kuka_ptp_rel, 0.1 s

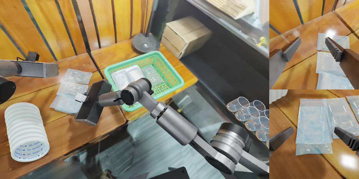R joints 161 -121 -104 -17 28 52 -36, 532 193 27, 34 61 -72, 87 -49 1, 84. L joints -138 -79 132 -81 -22 75 -25, 687 271 106, 62 -16 -77, -26 -97 0, 50. Camera 286 68 559, 44 -23 -87, -26 -96 12

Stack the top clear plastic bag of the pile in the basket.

R: PTP_REL {A1 -0.10, A2 -0.02, A3 -0.02, A4 -0.08, A5 -0.02, A6 0.03, A7 0.02}
R: GRIP(84.9)
